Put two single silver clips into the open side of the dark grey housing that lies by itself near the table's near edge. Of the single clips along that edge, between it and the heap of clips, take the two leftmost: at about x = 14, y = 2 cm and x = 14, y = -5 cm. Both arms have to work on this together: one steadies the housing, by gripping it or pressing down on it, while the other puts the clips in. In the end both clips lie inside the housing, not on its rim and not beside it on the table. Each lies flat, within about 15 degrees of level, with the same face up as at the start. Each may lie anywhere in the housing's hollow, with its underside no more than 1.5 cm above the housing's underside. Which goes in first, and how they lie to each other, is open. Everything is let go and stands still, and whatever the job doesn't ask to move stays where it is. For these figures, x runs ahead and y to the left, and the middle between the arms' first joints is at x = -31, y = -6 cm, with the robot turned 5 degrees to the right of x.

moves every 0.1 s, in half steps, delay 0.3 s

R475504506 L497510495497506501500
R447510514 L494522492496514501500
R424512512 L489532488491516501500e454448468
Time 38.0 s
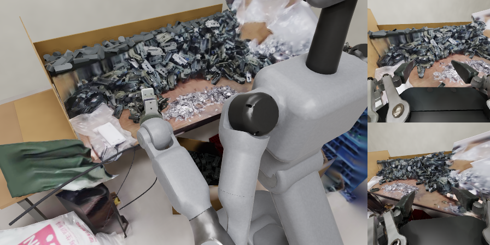C546 R651651504427525563565499576089e711615366 L465650434477529593597502523089e526660292

R419514509 L487534487491516501500e450442466
R420514507 L490536486491516501500
R446508503 L491524490494510500500
R447510501498498499500 L492522491494510500500
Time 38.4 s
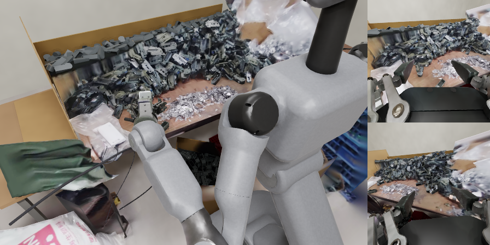C546 R642654507428525564566499575089e712616368 L465654433486532594599504514089e521655289

R439516505 L496526492494514500500e461462489
R418516500496500499500 L491534490493516502500e457458490
R446510497 L492524491493510502500
R446510492493500496500 L492526491494510500500
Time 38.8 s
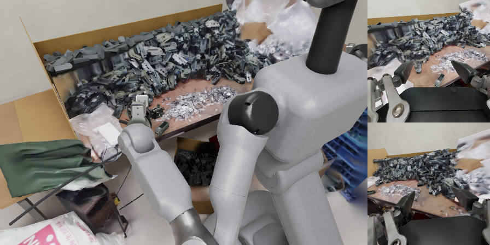C546 R631656508428526564566499575089e714618373 L464659432495536593600504504089e514649286

R439518498489504490500 L498528493494516500500
R417516491488502492500 L492536491491516501500
R442506491493500496500 L493522496496510501500
R445510488493500496500 L495522496496510501500
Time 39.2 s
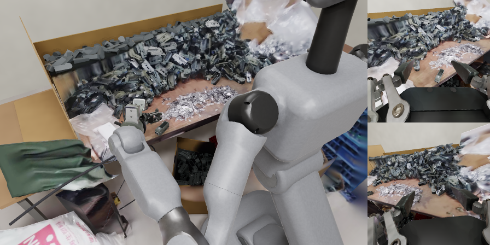C546 R620660509431531565569500573089e715619379 L463664430504539592600505494089e508644285

R439520492490504492500 L499528496494516500500
R419522483486502491500 L496534494493518502500
R444510485491500495500 L495522496495510503500
R444508485494500494500 L497522497494510500500
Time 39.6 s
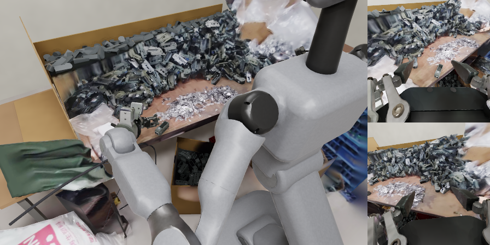C546 R610664508435539565571501570089e718620389 L463669429512543590599505484089e502640286

R441522486491506490500 L501526498494514500500
R419522477489502490500e497466651 L496534499493516502500
R445514481491498495500e498462607 L497524497496510501500
R448514480494498494500 L497522497496512501500
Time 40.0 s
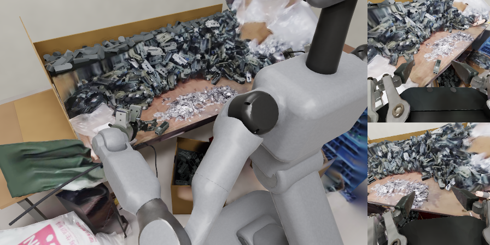C546 R599668506440548564574502567089e719621404 L463674429521546586597505474089e496637288

R445524481491504490500 L501528498493516502500
R425528471487500487500 L498532499491516501500
R452516480495498490500 L498522499496510501500
R460520482496498486500 L498522499496510501500
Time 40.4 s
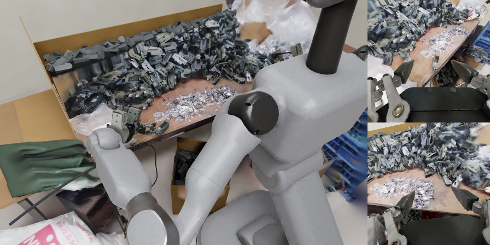C546 R589672504445555563577504564089e716612430 L463679428528550582594504465089e490633291

R449530476489504490500 L503528499494516500500
R432532471490500486500 L502532501491518501500
R455522478492498491500 L498522499494510500500
R453520478492498493500 L501520498496510501500
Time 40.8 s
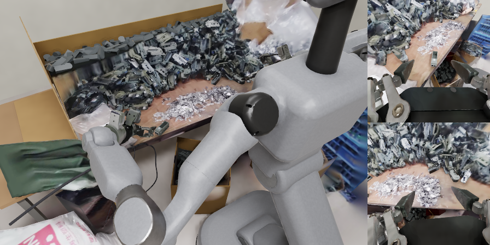C546 R579676500450563560579505561089e698587462 L463684428536553577590503456089e483629295

R450528474489506490500 L503528499496516501500
R430530470489504490500 L502532501493518502500
R450518479493500496500 L497522501493510502500
R456518481494502494500 L497508501
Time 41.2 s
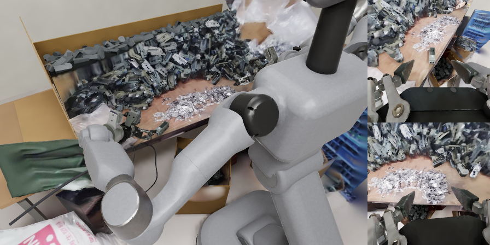C546 R570682495457570556581503559089e676577478 L464689428543556571585502447089e476625300

R452528473489506490500
R431530466488504492500
R456518481493502496500
R459520478493502496500
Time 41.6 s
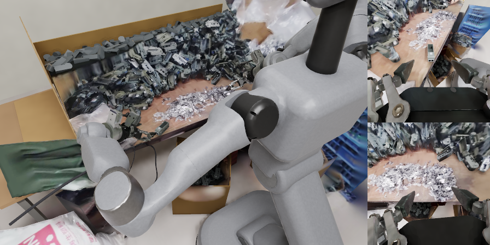C546 R561687490463577552583502556089e657577486 L464692429547558567582501442089e472623305

R453530469489506490500
R440532465489506490500
R455520478493504496500
R468518481493502496500e465530505
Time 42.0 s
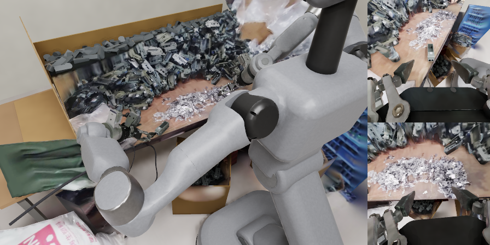C546 R552692485469582548585501553089e642580490 L464692428547558566581501442089e472623305

R474518483491504495500e471534505
R471518480493504496500
R476514483495502496500
R482512485
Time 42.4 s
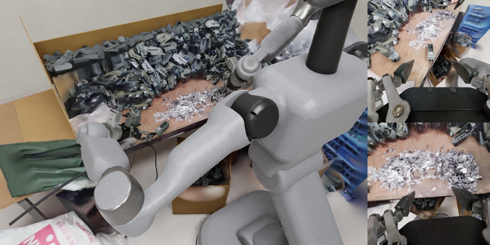C546 R544696480474586544586500551089e630584491 L464692428547558566581501442089e472623305

R486508491497502497500
R488508492e489528502
R485508493496502499500e493530502
R489512488494502498500
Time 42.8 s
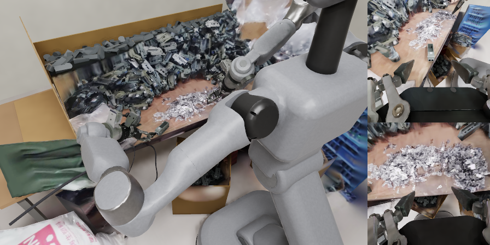C546 R540698477477588541587500549089e625588491 L464692428547559566581501442089e472623305

R490508492
R492506493
R497504495
hold
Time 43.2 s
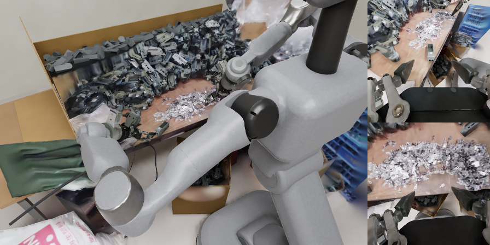C546 R538700475479589540588500548089e623591491 L464692428547559566581501442089e472623305

Re504510501
Re504510501
hold
hold
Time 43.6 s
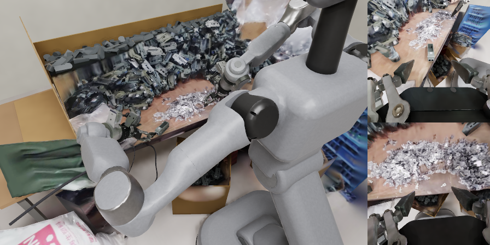C546 R537700475479589540588499548089e621592491 L464692428547559566581501442089e472623305

hold
R484506497501510498460 L505514504500498500462
R469512492502520501460 L509526510500498500462
R449518483503526503460 L518538515501498498470
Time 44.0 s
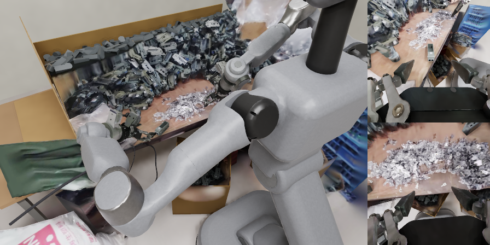C546 R537700475479589539588500548089e620593491 L464692428547559566581501442089e472624305

R453522482504526501460 L517536518503498499488
R455522483504522501468 L513532517
R472514489502512501478 L509518511
R482516492502510501490e472530489 L507514511501498498500
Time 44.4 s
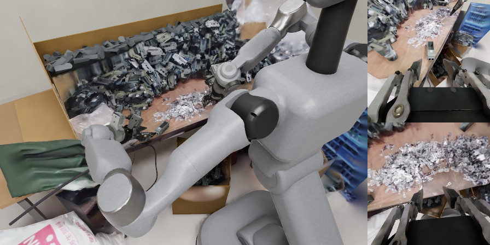C546 R531703474485588544594499535045e611597489 L466698430546559567582501443052e473627306

R487518496502514501500e474530489 L508514513
R489522490502512501500 L511514512
R489516494502510501500 L509510511502498501500
R491514495502508501500 L505508510
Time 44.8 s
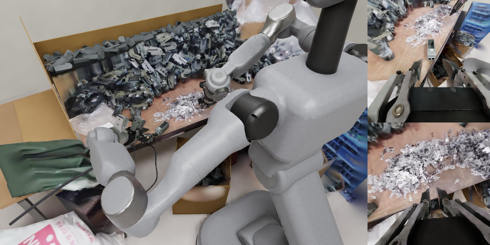C546 R526706472489587548597499524019e602601486 L468702432546559567583501443050e474631307

R492514497502508501500 L510508508
R493514496500508500500 L509510510
R493514496500508500500 L508510509
R495510496 L506506508501498498500
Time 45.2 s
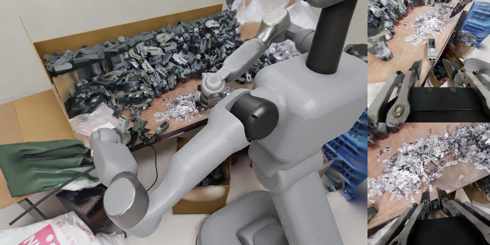C546 R524709471492587549598499518019e597605484 L469704434545559568583501444050e474634308

R497504497 L503502505
hold
hold
hold
